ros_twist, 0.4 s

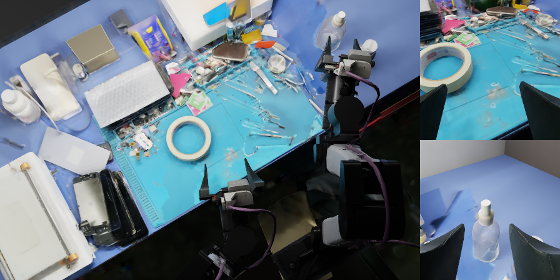R 350 -475 171, 78 -61 9, -62 -79 1, 52. L 261 -137 66, 92 -39 -1, -39 -92 -1, 86. Camera 111 -7 1306, 17 -10 -98, -51 -86 0

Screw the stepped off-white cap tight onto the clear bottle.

finished: true
